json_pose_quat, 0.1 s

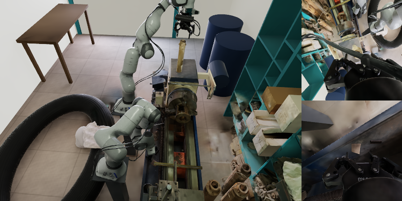R 251 -68 94, 13 -7 -99, 50 87 0, 75. L 433 466 1003, -3 -14 -99, -95 31 -1, 88. Camera 303 -902 1706, -6 69 -72, 100 9 0
{"right": {"position": [0.251, -0.068, 0.094], "rotation": [0.072, 0.258, 0.963, -0.017], "gripper": 0.075}, "left": {"position": [0.433, 0.466, 1.003], "rotation": [0.055, 0.584, -0.808, 0.047], "gripper": 0.088}}

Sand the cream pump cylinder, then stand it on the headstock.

{"done": true}
